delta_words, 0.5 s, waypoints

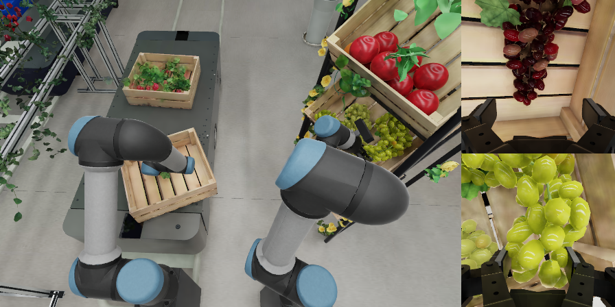R 526 856 553, 76 65 4, 11 -6 -99, 51. L -317 1147 746, 7 94 33, -47 -26 84, 85. Camera 1312, -1 84 54, 100 1 0

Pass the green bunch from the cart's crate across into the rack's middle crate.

R right 37 down 30 away 16 tipaway 1 ccw 1 tipright 2 close 10 L right 0 tipaway 0 open 1
